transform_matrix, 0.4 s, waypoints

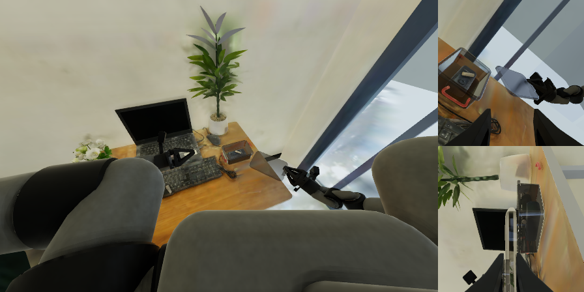R 406 -254 62, 79 62 1, 0 1 -100, 9. L 414 170 171, 39 -92 -1, -71 -30 64, 33. Base. Camera 64 58 569, 70 0 -72, 0 -100 0
right matrix: 0.618 0.004 0.786 0.406 -0.786 0.014 0.618 -0.254 -0.009 -1.000 0.012 0.062; gripper: 0.009
left matrix: 0.593 -0.706 0.388 0.414 0.243 -0.303 -0.922 0.170 0.768 0.641 -0.008 0.171; gripper: 0.033
base: 0.000 0.000 0.000

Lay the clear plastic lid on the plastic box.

right matrix: 0.615 0.001 0.789 0.408 -0.789 0.008 0.615 -0.255 -0.006 -1.000 0.006 0.073; gripper: 0.000
left matrix: 0.591 -0.707 0.388 0.414 0.242 -0.304 -0.922 0.170 0.769 0.639 -0.009 0.171; gripper: 0.035
